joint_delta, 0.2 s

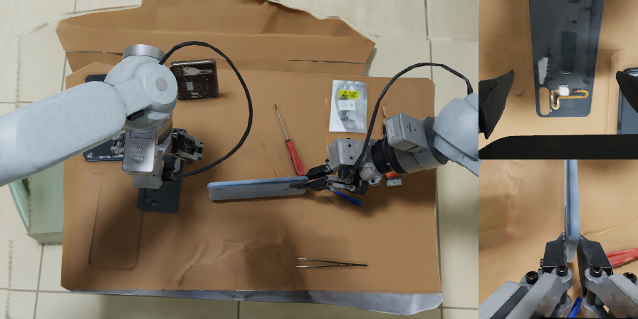R joints 3 35 -62 82 43 2 -51, 434 -103 58, -4 77 -64, 100 0 -6, 9. L joints -36 -64 96 -82 20 -38 47, 494 127 40, -1 0 -100, 16 99 0, 89. Camera 121 22 1224, 30 -2 -95, -7 -100 0

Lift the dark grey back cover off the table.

R500500500500500500500491 L495495513500496502494501
